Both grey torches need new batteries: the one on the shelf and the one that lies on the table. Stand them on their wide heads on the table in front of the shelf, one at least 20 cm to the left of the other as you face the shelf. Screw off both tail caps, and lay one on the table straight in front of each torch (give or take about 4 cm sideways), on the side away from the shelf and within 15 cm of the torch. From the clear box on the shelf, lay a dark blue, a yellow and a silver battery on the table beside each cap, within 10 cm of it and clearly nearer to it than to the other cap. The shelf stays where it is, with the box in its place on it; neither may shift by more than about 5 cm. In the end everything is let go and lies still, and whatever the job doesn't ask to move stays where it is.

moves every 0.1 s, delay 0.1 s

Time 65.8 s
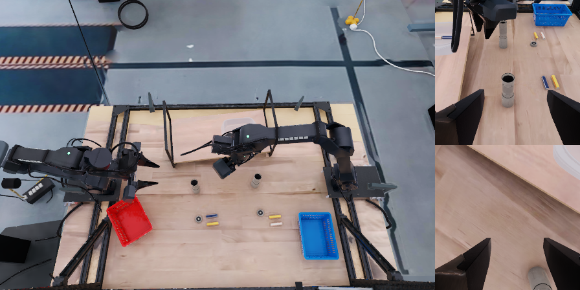C564 R512729347489598514584502555043 L448704323588546504503502400053

R524497558498534498500
R522496554499532498500
R516497537499522499500
R511499524500515499500
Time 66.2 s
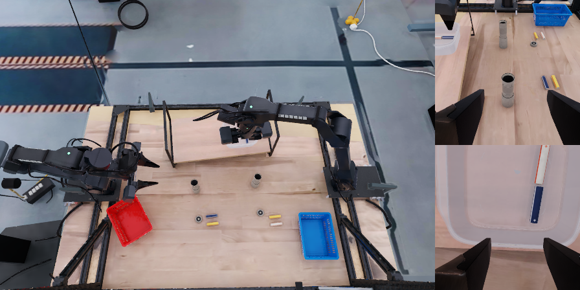C564 R522727370499599515599500511043 L448704323588546504503502400053

R504499510500507500500
R501500503
hold
hold
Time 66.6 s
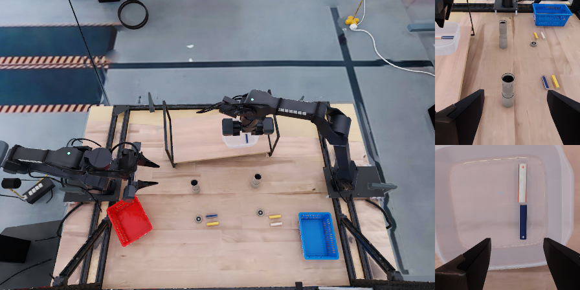C564 R523727375501599515600499502043 L448704323588546504503502400053

hold
R500505501
R500512501
R499522502
R498528503500499500500
